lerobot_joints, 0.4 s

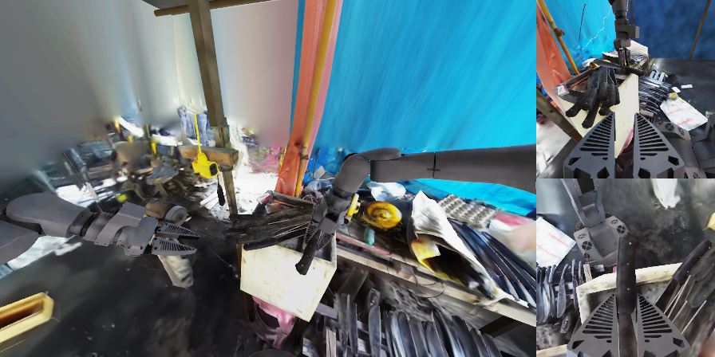R joints 53 -64 -117 -115 2 13 64, 449 -149 47, -1 23 -97, 49 85 19, 36. L joints 95 69 -41 -104 -40 -2 -78, 380 263 139, 19 -82 -55, -98 -15 -13, 36. Base. Camera 57 24 563, 87 0 -50, 0 -100 0
{"right_j1.pos": 53.2, "right_j2.pos": -63.6, "right_j3.pos": -117.2, "right_j4.pos": -114.7, "right_j5.pos": 2.4, "right_j6.pos": 13.2, "right_j7.pos": 63.7, "right_grip.pos": 30, "left_j1.pos": 94.6, "left_j2.pos": 69.3, "left_j3.pos": -41.2, "left_j4.pos": -104.4, "left_j5.pos": -40.5, "left_j6.pos": -2.2, "left_j7.pos": -77.8, "left_grip.pos": 30, "forward.pos": 0.0, "left.pos": 0.0, "turn_left.pos": 0.0}

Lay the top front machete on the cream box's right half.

{"right_j1.pos": 50.8, "right_j2.pos": -59.3, "right_j3.pos": -116.9, "right_j4.pos": -102.6, "right_j5.pos": -0.8, "right_j6.pos": 32.5, "right_j7.pos": 63.2, "right_grip.pos": 13, "left_j1.pos": 94.6, "left_j2.pos": 69.3, "left_j3.pos": -41.2, "left_j4.pos": -104.4, "left_j5.pos": -40.5, "left_j6.pos": -2.2, "left_j7.pos": -77.8, "left_grip.pos": 30, "forward.pos": 0.0, "left.pos": 0.0, "turn_left.pos": 0.0}
